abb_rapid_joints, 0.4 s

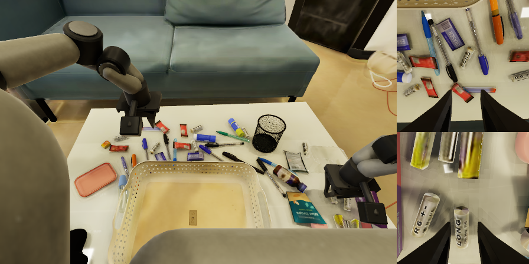R joints -12 104 -29 -134 -57 -46 -37, 312 -310 21, -1 1 -100, 7 100 1, 29. L joints -57 60 -51 -102 -35 -60 -67, 463 202 135, 7 -2 -100, 1 100 -2, 30. Torso joints 200. Base. Camera 65 61 521, 69 -1 -72, 0 -100 1
T_ROB_R: MoveAbsJ [-12.1,103.7,-29.0,-134.2,-57.3,-46.4,-37.2], vmax, fine, tool0;
T_ROB_R: g_MoveTo 28.5;
T_ROB_L: MoveAbsJ [-57.2,60.3,-51.2,-101.8,-35.0,-60.2,-67.5], vmax, fine, tool0;
T_ROB_L: g_MoveTo 29.7;
Set_torso [200.0];
Set_base [0.0,0.0,0.0];

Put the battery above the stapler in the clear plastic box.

T_ROB_R: MoveAbsJ [-11.2,102.9,-29.0,-133.7,-58.6,-45.6,-37.2], vmax, fine, tool0;
T_ROB_R: g_MoveTo 3.7;
T_ROB_L: g_MoveTo 29.6;
